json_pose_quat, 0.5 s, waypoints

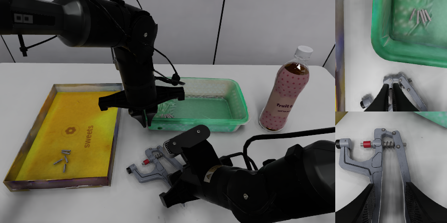R 263 -27 37, 56 38 -73, 56 -83 -1, 34. L 362 46 94, 13 -6 -99, 13 -99 7, 3. Camera 15 2 445, 73 0 -68, 1 -100 1
{"right": {"position": [0.263, -0.027, 0.037], "rotation": [0.109, -0.891, -0.270, -0.349], "gripper": 0.034}, "left": {"position": [0.362, 0.046, 0.094], "rotation": [0.033, 0.995, 0.068, 0.065], "gripper": 0.003}}

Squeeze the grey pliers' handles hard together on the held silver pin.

{"right": {"position": [0.263, -0.029, 0.037], "rotation": [0.101, -0.893, -0.251, -0.360], "gripper": 0.004}, "left": {"position": [0.422, 0.017, 0.094], "rotation": [0.051, 0.991, -0.055, 0.112], "gripper": 0.000}}
